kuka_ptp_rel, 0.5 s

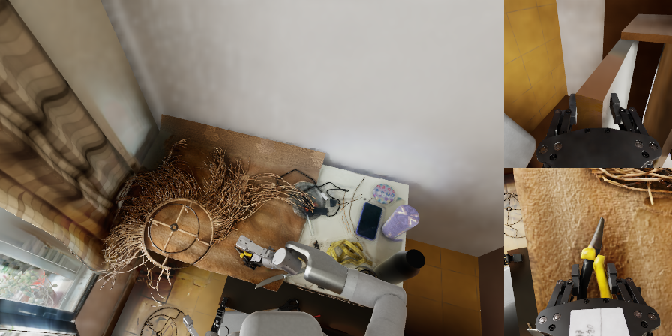R joints 44 28 -77 -102 53 50 -7, 367 75 46, 27 53 -80, 90 -43 2, 33. L joints 37 11 10 -69 -89 4 -35, 215 181 -146, 87 -26 -41, 40 -12 91, 39. Camera 53 44 1311, 49 1 -87, 0 -100 -1

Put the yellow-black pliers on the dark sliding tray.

R: PTP_REL {A1 -10.85, A2 -3.22, A3 0.62, A4 -8.85, A5 4.87, A6 4.00, A7 -19.88}
R: GRIP(0.0)
L: GRIP(0.0)
